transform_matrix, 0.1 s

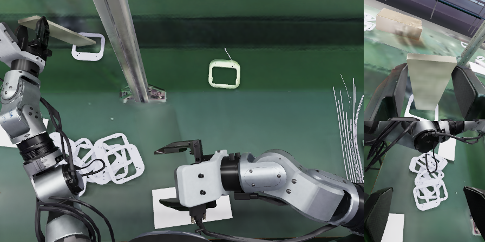R 177 29 257, -3 87 -50, 97 14 18, 72. L 489 320 193, 99 8 -12, 11 -94 31, 44. Camera 151 13 700, 26 -3 -97, 3 -100 3
right matrix: -0.223 0.974 -0.032 0.177 0.479 0.138 0.867 0.029 0.849 0.178 -0.498 0.257; gripper: 0.072
left matrix: 0.090 0.113 0.990 0.489 0.321 -0.944 0.079 0.320 0.943 0.311 -0.121 0.193; gripper: 0.044

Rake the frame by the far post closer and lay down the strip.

right matrix: -0.224 0.974 -0.032 0.177 0.480 0.139 0.866 0.029 0.848 0.178 -0.498 0.258
left matrix: 0.097 0.090 0.991 0.490 0.319 -0.946 0.054 0.321 0.943 0.311 -0.120 0.189; gripper: 0.000
